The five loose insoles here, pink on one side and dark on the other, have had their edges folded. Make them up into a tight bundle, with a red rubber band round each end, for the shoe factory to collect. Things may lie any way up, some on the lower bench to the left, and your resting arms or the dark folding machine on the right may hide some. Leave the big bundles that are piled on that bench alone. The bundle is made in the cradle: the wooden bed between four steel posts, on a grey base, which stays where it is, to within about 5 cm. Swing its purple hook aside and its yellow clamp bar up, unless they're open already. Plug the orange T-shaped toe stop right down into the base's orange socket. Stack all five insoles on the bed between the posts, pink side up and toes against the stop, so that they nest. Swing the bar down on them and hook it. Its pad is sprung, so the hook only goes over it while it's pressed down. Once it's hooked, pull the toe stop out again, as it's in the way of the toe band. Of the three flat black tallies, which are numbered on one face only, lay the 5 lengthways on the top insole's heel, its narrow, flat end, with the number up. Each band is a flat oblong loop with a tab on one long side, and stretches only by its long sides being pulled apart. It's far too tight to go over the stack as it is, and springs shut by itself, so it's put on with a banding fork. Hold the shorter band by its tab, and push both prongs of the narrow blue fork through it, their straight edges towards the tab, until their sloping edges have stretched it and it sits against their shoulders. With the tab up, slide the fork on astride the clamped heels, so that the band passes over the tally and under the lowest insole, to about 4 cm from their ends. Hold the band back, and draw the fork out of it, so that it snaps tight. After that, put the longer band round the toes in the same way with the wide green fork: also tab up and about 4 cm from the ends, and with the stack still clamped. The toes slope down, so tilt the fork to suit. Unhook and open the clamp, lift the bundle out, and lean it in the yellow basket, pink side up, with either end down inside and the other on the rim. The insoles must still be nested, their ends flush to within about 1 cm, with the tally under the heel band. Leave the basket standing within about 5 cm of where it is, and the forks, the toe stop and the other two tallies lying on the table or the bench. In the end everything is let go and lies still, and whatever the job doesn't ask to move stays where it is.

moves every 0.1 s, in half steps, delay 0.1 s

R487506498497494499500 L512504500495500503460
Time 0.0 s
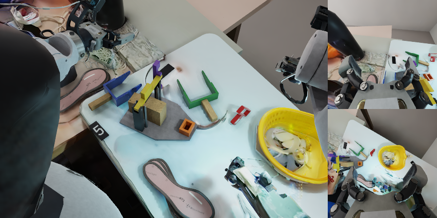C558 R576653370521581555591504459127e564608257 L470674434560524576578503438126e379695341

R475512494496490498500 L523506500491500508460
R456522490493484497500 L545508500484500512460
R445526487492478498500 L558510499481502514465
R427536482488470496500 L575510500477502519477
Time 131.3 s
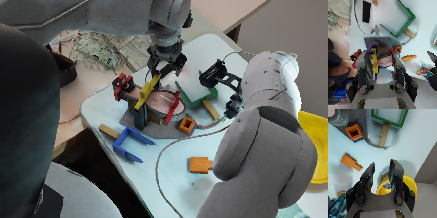C558 R546712385483595527571493570037e534611305 L502697410505599510590500457059e437606364

R494500499 L469504519
L469506519
L470508516
L472510515
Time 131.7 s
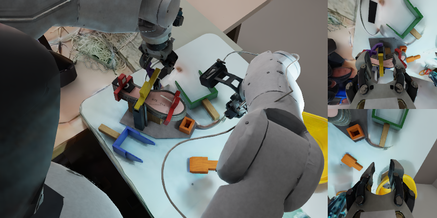C558 R546711385483595527570493571037e536611303 L496699413505599510590500457059e433605366

Re513504494 L483506511
Re513504494 L494500506
hold
hold
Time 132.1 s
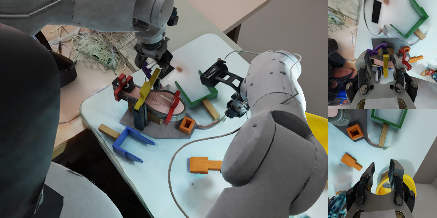C558 R546710385483595528570492571037e537611302 L494700414505599510590500457059e432605367

hold
hold
hold
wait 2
L502500487500500500467
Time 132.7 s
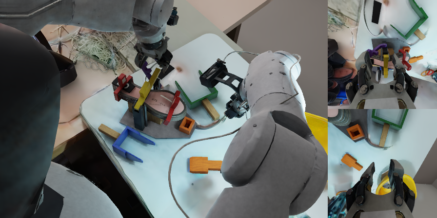C558 R546711385483595527570492571037e537611303 L494700414505599510590500457059e432605367

L503502475498500501467
L505506474498500501477
L506510480500500500495
L504506488500500500479
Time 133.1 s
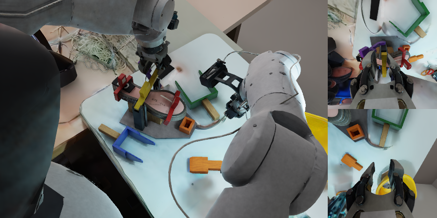C558 R546711385483595527570492571037e537611302 L494701411505599510590500457027e432604367

Re513506494 L503502493500502500480
Re515506493 L502500499500500500488
L500500500500500500493
L499492498508500497493
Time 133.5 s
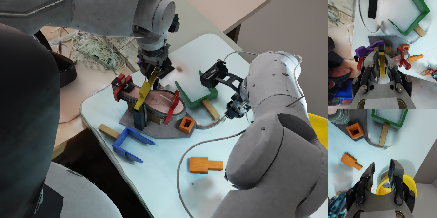C558 R546711385483595527570492571037e539612302 L494701410505599509590500457015e431604367

L501486497513500494493
L499474494521502489490
L496468490529500487490
Re513506494 L494464487531500485490
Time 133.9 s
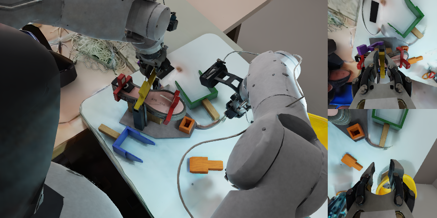C558 R546711385483595527570492571037e539612302 L494699410510597521590500457015e427599366

Re515508493 L493464485529502487490
R497498502 L494470487523502488490
L495476489518500491490
L497486492510500496520
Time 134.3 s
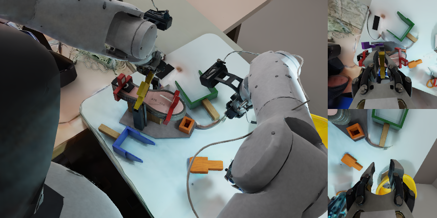C558 R546711385483595527570492571037e541613301 L493692408520589540590500456015e419592365

L497494495502500499520e504488488
L504508500495506492516e493498500
L509518506491512485500
L504518507485516476500
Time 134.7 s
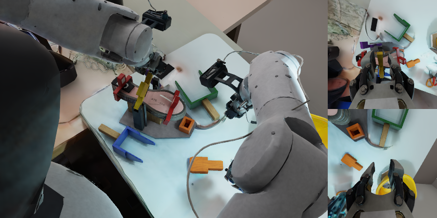C558 R546711385483595527570492571037e541613301 L495692407526589538588495453033e416591365

Re513508494 L501514502481518469500
Re513508494 L497506495479524459500
L496500490477528451500
R498494501502490496500 L493496488476530449500
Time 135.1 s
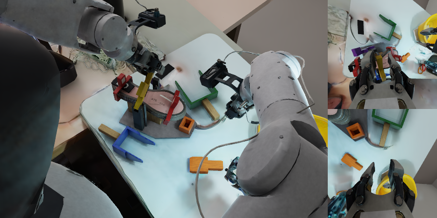C558 R546711385483595527570493571037e543613300 L497693407553582520574467441033e403596371

R500490500504480491500 L493492488477532448500
R496480498508466486500 L489486483486538450500
R493474497510456482500 L487480480495540451500
R492468495512446478500 L485474476512540459500
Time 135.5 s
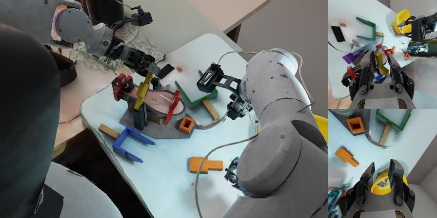C558 R546708385487595528551482584037e543611298 L495689403584554490532437430034e388607376

R491464494513438475500e515476472 L484472475527536467500
R487464494513434475522e513478471 L482466464541534475500
R482464497511434477522 L479462454551532480500e441500485
R481468495510436475514 L474462443556530484500e432498478
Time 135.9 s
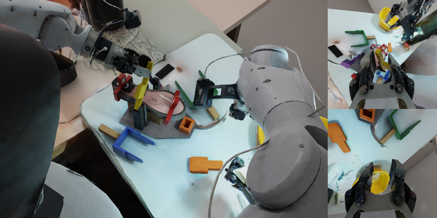C558 R546703384491595531509470595050e544607294 L491685398588544481504453412034e381611376

R481470495509436476500 L475464440558528483500
R478472495508434474500 L474474436558530483500
R479472497506434472500e471466495 L475482438556530484500
R473474498504434472500e461466501 L473494441557528486500
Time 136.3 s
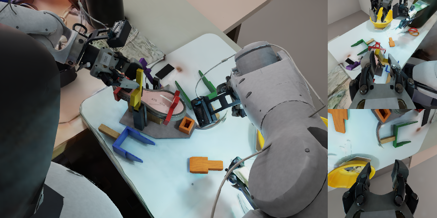C558 R542696383494594534453468582058e542601291 L484680385588543480478501402034e368612371

R475478497501434471500 L473500441559528485500
R469480500502434473500 L474508443556528484500
R464480503500434474500 L473512446556528484500
R457482503498432473500 L476518454551526487500
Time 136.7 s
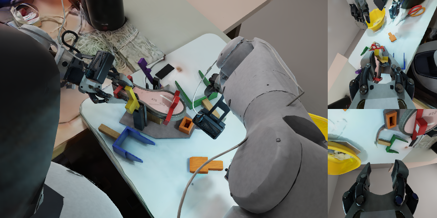C558 R537693384496594533419478554058e536597292 L479682376588543481463540416034e360614367

R455484507499432472500 L481520458548524489500
R449484508498434473500 L488516470535518492500
R441488508496434474500 L491512477524514492500
R429490514494432475500 L486498492511508495500
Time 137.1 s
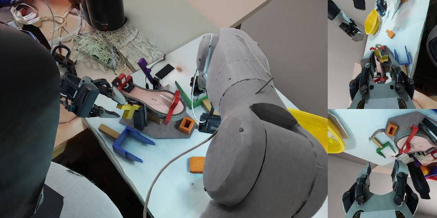C558 R527690385499595531400496509058e528594294 L476686369588543481455565439034e355617365

R423492517495432477500 L478488502
R407498525493432478500 L465474515498496501500
R399506527492432479500 L457468522498494501500
R390514535494438483500 L444468535494486509500
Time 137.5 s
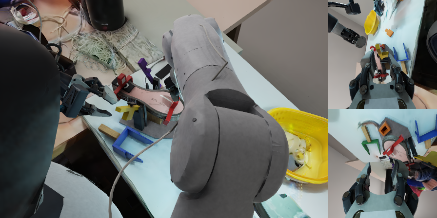C558 R508689390500597525412512454058e516596301 L469683371588544481454566440034e347623357

R390518540493446485500 L436472545489478516500
R393528540494454487500 L431468552488472519500
R400536543496458490500e463574551 L427466553487470520500
R422544537496470493500e479580546 L436468549489472516500
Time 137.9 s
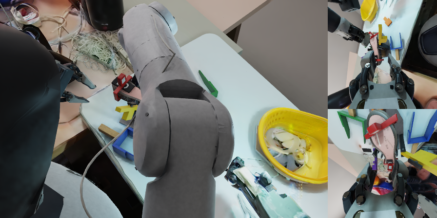C558 R488694398503597522435518426058e506606310 L453680380582557491456551426034e336636345

R436546533497480499500 L445474544492478514500
R455540523497488499500 L457482534493484511500e493496485
R474532519499494498500 L468486524496488509500e495486492
R485518509 L483494511499494506500
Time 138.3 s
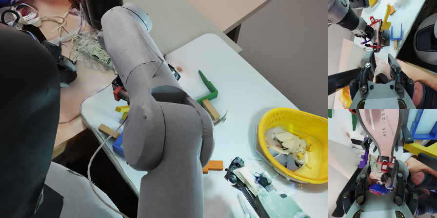C558 R480702403502598521443518420058e503618316 L444676387577564498462543418034e334642340

R489508502 L495496503
hold
hold
hold
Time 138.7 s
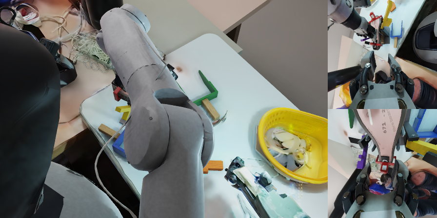C558 R479703403501598521443518420058e503621317 L443676387576565499462543418034e333641340

hold
R497514499499498498506
R494526499499500498506
R489536497
R492538498
R494538499
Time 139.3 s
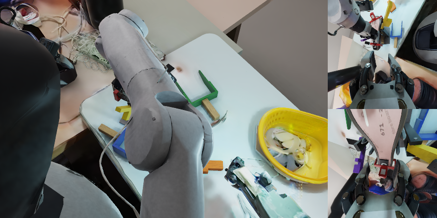C558 R478708403502598521443518420064e503624318 L443676387577564499462543418034e333641340

R497538499
R500534500
R500532500
R500520500
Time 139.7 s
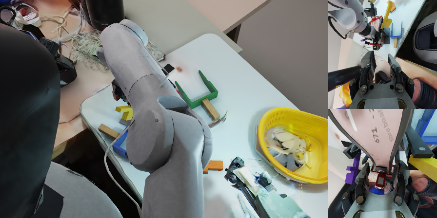C558 R478714403502598520443518420064e503628319 L443676387577564499462543418034e333641340

R499508498
R500500500500500500460
R500500500500500500460
R500500500500500500460
